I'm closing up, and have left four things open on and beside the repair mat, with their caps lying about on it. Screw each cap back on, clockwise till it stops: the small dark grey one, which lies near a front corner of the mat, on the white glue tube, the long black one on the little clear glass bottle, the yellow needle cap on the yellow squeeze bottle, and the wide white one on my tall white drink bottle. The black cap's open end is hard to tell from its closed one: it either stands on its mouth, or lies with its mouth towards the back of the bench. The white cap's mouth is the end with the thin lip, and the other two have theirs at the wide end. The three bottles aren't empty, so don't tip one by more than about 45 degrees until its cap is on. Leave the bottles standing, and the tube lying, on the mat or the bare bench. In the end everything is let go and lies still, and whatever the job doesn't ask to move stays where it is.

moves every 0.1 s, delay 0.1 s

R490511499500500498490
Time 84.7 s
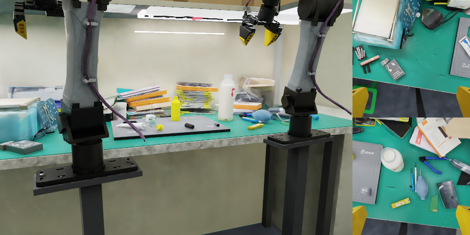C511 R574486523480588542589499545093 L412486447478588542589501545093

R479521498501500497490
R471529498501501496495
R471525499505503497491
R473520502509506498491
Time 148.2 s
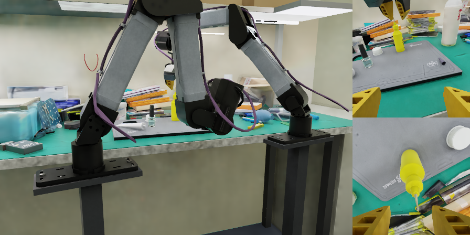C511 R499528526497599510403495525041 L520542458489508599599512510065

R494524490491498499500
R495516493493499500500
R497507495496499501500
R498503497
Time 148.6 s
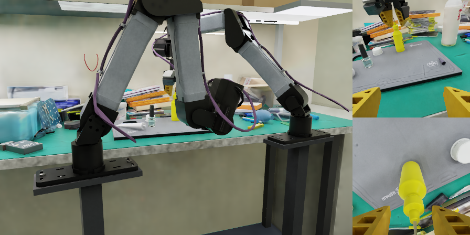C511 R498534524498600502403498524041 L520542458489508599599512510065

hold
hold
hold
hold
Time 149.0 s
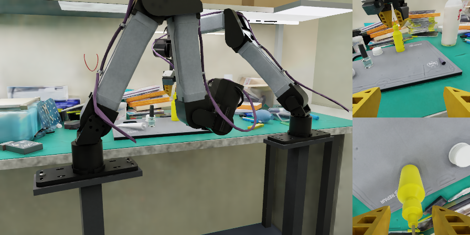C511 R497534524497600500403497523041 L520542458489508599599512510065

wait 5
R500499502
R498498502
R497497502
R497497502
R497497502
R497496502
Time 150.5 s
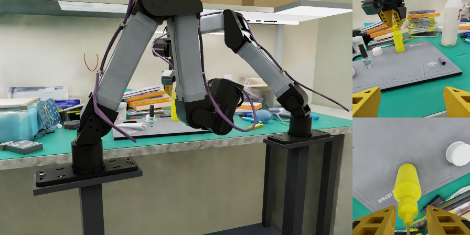C511 R496534524496600501403496523024 L520542458489508599599512510065

R502500499500500499494
R502500499500500499494
R501500499500500499493
hold
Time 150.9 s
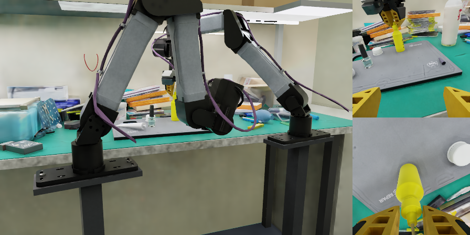C511 R497534524497600501403497523020 L520542458489508599599512510065

R500500499500500500504
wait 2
R500505500
R500510500500501500490
R500511500
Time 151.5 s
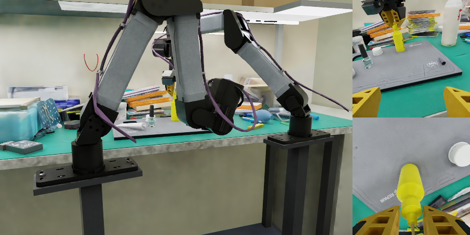C511 R497534524498600501403498523020 L520542458489508599599512510065

R500510500500500500504
R500509499
R500509499499521501500
R500510499498542501500
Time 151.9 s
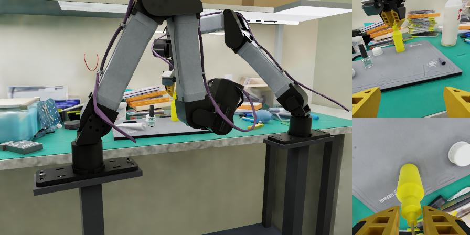C511 R497534524497600501403497524020 L520542458489508599599512510065

R500510499497559502500
R500510499497567502500
R500510499496571502500
R500510499496573502500
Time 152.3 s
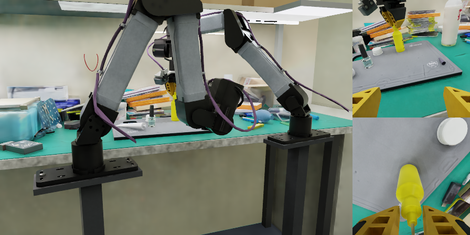C511 R497534525496600502427496569020 L520542458489508599599512510065

R499510499496575502500
R499509499496575503500
R498509500497575503500
R498508500497575503500
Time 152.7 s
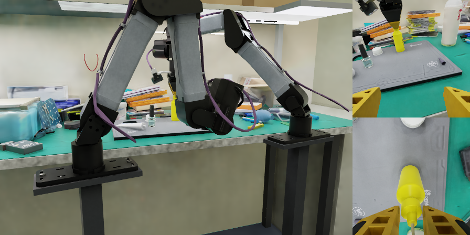C511 R498535524496600501489498599020 L520542458489508599599512510065

R497507501497576503500
R497507501497576503500
R498507501497576503500
R497507500497576504500
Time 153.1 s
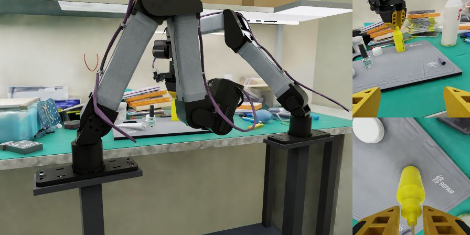C511 R499535524496600503557500582020 L520542458489508599599512510065

R497508500496576504500
R497508499496576504500
R496508499496556504500
R495508499497536504500
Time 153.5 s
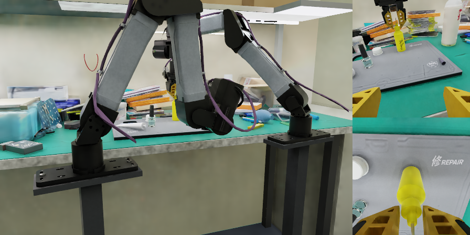C511 R500535524498600505596501526020 L520542458489508599599512510065

R494504499498519504500
R494500500498510504500
R494496500498506504500
R493492500498504504500
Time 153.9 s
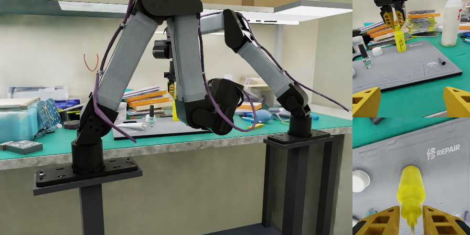C511 R500535523498600505600501505020 L520542458489508599599512510065

R494493500499502504500
R497494500
R499496500
R499496500
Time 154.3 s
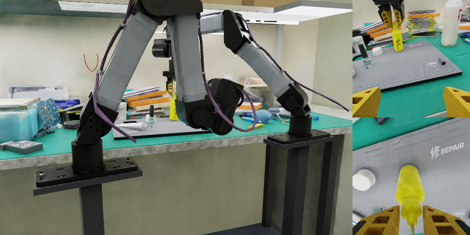C511 R499534523496600504600504504020 L520542458489508599599512510065

R499496500
R498497500
R499497500
R499497501
R499497501
R499497502
R499497502
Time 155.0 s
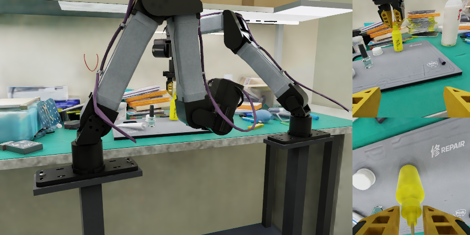C511 R498534523496600503600504503020 L520542458489508599599512510065

R499497502
R499497501
R499491501501500501490
R499485501
R499482492 L498501515500500498500
R501486482500498500490 L496502530501500496500
R504492473499497499490 L496503540501501494500
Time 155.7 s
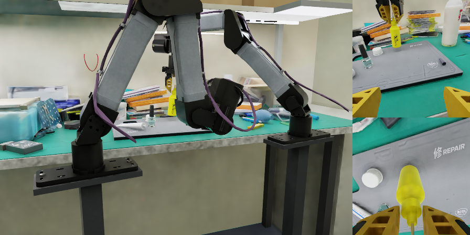C511 R497531523493600505600507503020 L520541459488507599599511511065

R508480471501493501490 L499504544501503495500
R508464475505490506490 L504503544502505495500
R507454483508489510490 L506501543503506495500
R510453489509486511490 L506501544504506496500
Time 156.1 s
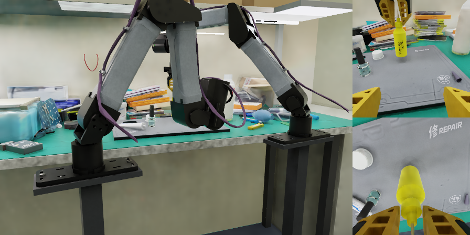C511 R500528514495600502600504508020 L515542473484507599599506515065

R511458493509484510490 L505500544504506497500
R512466495508483507490 L505499543505507497500
R514474496507482505490 L506499544505507498500
R516479496506482503490 L507499545505507499500
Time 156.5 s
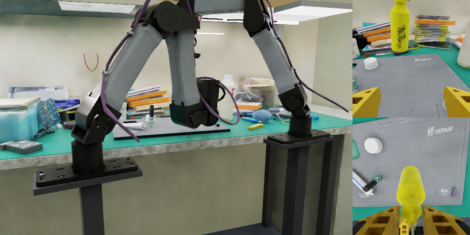C511 R505516511487599507597511521020 L513541487484504599599502516065

R518482494505482501490 L508500544504506500500
R517493495503483499490 L508500540504506500500
R517503495500484496490 L509502535503506501500
R515510495499486494490 L509505529501506502500
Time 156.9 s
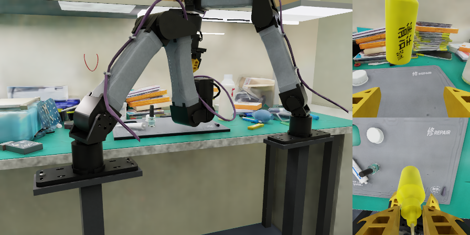C511 R509512509486599508593511535020 L513539501484499599599499516065

R511509497499489495490 L509507521500506502500
R509510497499492495490 L508509513499506503500
R508511497498494495490 L508512507498505503500
R508513498497495495490 L507514505497504504500
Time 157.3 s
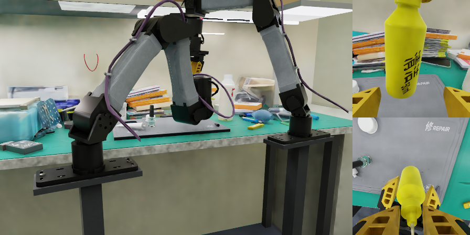C511 R512515508490599505590507543020 L514537506486497599599497514065

R507513498497495494490 L506514504497504503500
R507515498497496494490 L506513504498504503500
R507517498497496493490 L506513504498504503500
R507520498496497493490 L505511504498503503500
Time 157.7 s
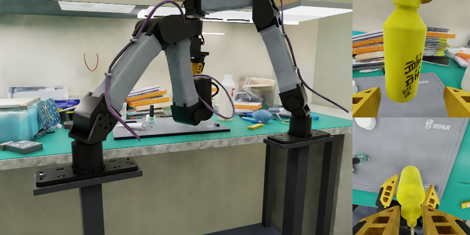C511 R512516507491599504589506545020 L514538506487497599599498513065

R507520498496497493490 L503506503
R506518499496497493490 L501501502
R505516500497497494490
R504514500497497495490
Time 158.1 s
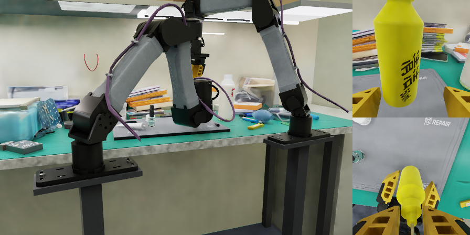C511 R513518507493600503589505546020 L515541507490498599599500510065

R505512500498498495490
R505512500498498495490
R505512500498498495490
R505511499498498496490
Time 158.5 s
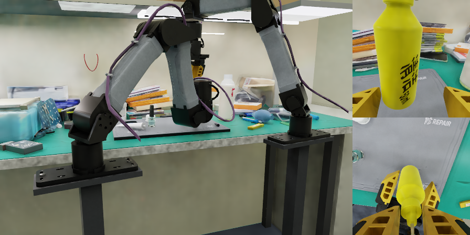C511 R513519507494600502588504547020 L515541507490498599599500510065

R504508499498499496490
R503503500
hold
R500498501
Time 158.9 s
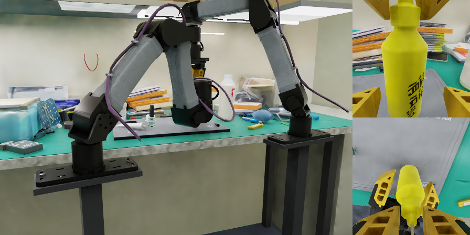C511 R514522506498600500588502548020 L515541507490498599599500510065

R500497501
R499497501
R499497501
R499497501
R499497501
R498497502
R499497502
R499498501
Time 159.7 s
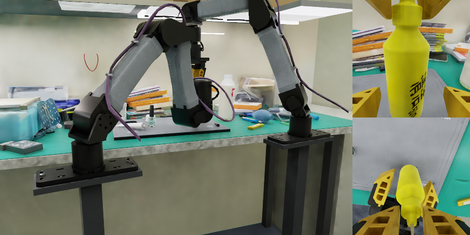C511 R514521506498600500588502548020 L515541507490498599599500510065

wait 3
L497500500
L494500501
L493500501
L494500500
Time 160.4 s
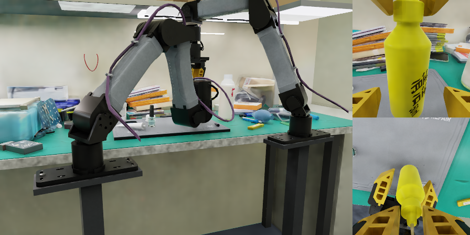C511 R514521507498600500588502548020 L514541508489499599599500511065

L497500498
L500500497500501500462
L500500497500502500462
L500500497500502500479
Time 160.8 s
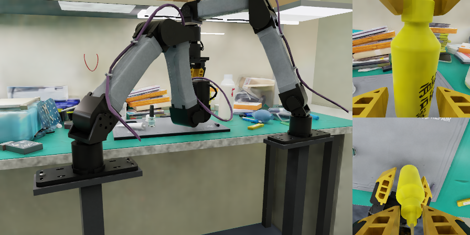C511 R514521507498600500588502548020 L513541508488499599599500512042

L500500497500502500491
L500500497500501500491
L499500497500501500491
L499500498
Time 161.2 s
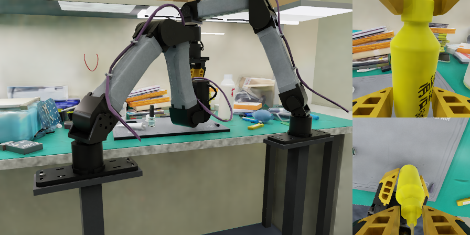C511 R514521507498600500588502548020 L514541508489498599599500511036

L499500498
hold
hold
R499500502501523501490
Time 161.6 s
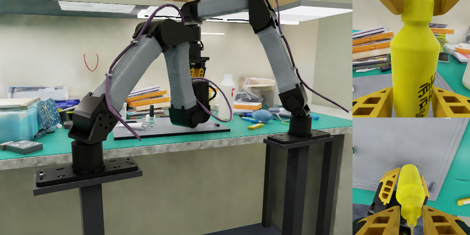C511 R514521506498600499588502548020 L514541508490498599600500510036

R499500502501547501490
R500500502501566501490
R500500502501576501490
R500500502501581501490
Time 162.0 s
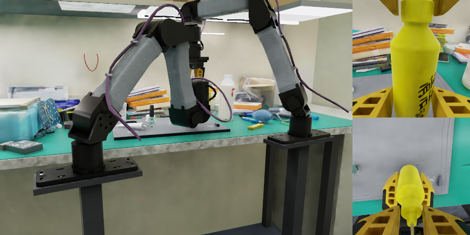C511 R514521506499600500599501510020 L514541508490498600600500510036

R500500502501584501490
R500500503501563501490
R500500503501544501490 L498500501
R500500502501528501490 L496500501499496501490
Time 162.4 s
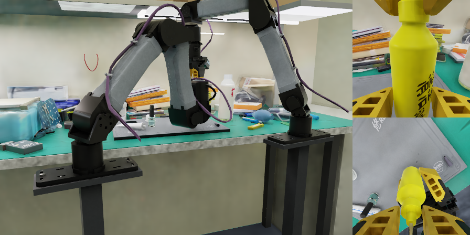C511 R514521506500600501587501451020 L515541507493498600600499507036

R499500500500520502490 L495500501499496501490
R499500500500516502490 L495500501499496500490
R498500500499513502490 L495499501500496500490
R498499499499512502490 L495499501500496499490
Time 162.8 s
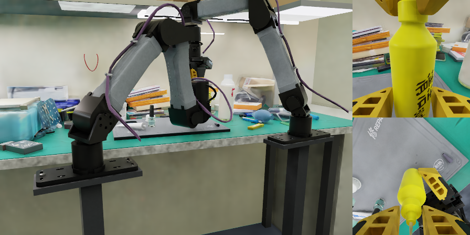C511 R514521506501600502581500442020 L515541507493499600600501507036

R498499500499510502490 L495498501500496499490
R498499500499508502490 L496498501500497499490
R499498499500504502490 L497498501
L498498501
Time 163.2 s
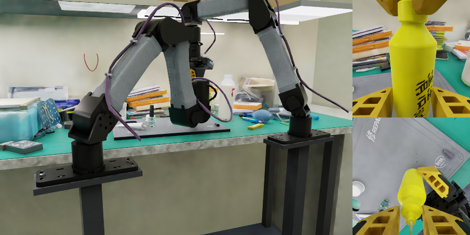C511 R514522506500600502576501435020 L514541507491499600600502509036

R501498500 L499498501
R502497499 L500497501502500497490
R502497500 L500496501502500497490
R502497500 L500496502502500497533
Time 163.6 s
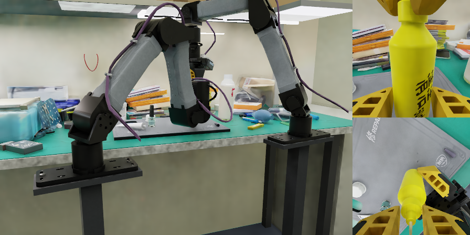C511 R513522506500600502575501433019 L514542507490500599599503510036

R502497500 L500496501502500497533
R502497499500497500490 L504496502502503498522
R501498497500495500490 L510496502502506500500
R500500497500494499490 L512496502502507500500
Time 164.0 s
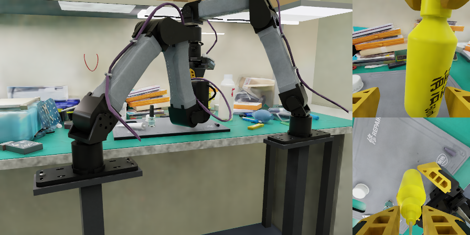C511 R514521507498600502572502430019 L511542507484500599599500516067

R500501497500495499490 L511496502502507500500
R500501498499495499490 L510497501502506501500
R501501498499497499490 L508498501501505501500
R500501498 L506498500501504501500
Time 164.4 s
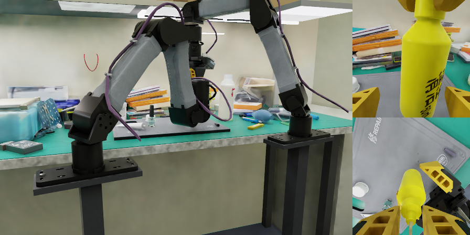C511 R514521507498600502574503432019 L512541508487499599599500513067

L504500500
L503501485
L503502470
L501504471
